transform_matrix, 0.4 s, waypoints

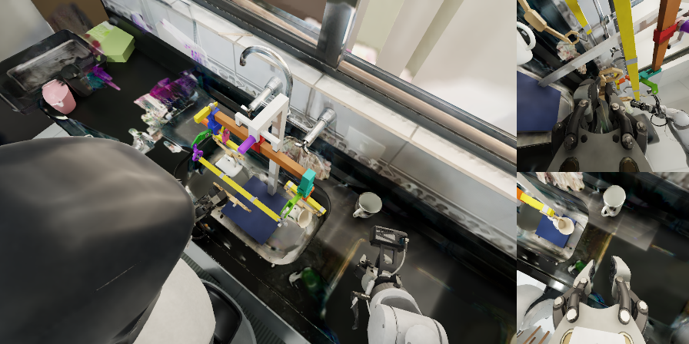R 417 -311 205, 58 28 -77, 43 -90 -1, 27. L 335 109 151, 96 -26 13, -23 -39 89, 7. Camera 149 -174 931, 35 28 -89, 62 -78 0
right matrix: 0.695 0.426 0.579 0.417 0.323 -0.905 0.279 -0.311 0.642 -0.007 -0.766 0.205; gripper: 0.027
left matrix: 0.175 -0.231 0.957 0.335 0.882 -0.395 -0.257 0.109 0.437 0.889 0.135 0.151; gripper: 0.007

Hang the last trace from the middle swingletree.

right matrix: 0.696 0.424 0.579 0.416 0.322 -0.906 0.277 -0.312 0.642 -0.006 -0.767 0.204; gripper: 0.028
left matrix: 0.169 -0.249 0.954 0.335 0.886 -0.386 -0.258 0.101 0.433 0.888 0.155 0.153; gripper: 0.000
